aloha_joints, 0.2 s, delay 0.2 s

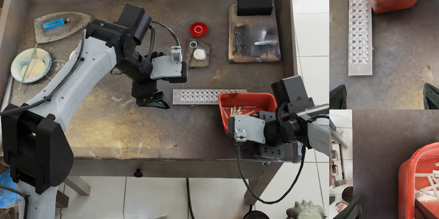R joints 17 99 56 -29 -26 -71, 316 -139 44, 15 50 -85, 99 -1 17, 47. L joints -22 129 118 -69 28 65, 415 58 120, -2 -49 -87, -100 0 2, 77. Camera -1 -23 859, 44 10 -89, 4 -100 -9
[-0.384, 2.246, 2.062, -1.199, 0.482, 1.139, 0.79, 0.291, 1.725, 0.975, -0.499, -0.450, -1.242, 0.48]

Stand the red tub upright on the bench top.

[-0.384, 2.246, 2.062, -1.199, 0.482, 1.139, 0.79, 0.253, 1.656, 1.010, -0.626, -0.459, -1.284, 0.49]
